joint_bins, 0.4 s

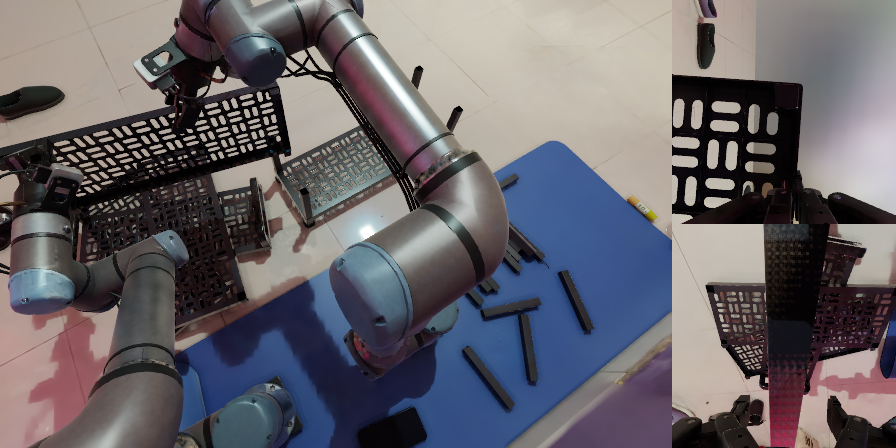R joints 91 -83 76 -93 -56 -75, 573 63 451, 14 56 -81, -98 20 -3, 70. L joints 87 -86 122 -215 -99 88, 617 297 468, 98 -20 -3, 4 5 100, 3. Camera -2 24 1003, 34 -20 -92, -51 -86 0

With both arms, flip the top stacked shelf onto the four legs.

128 128 128 128 128 128 85 128 128 128 128 128 128 0
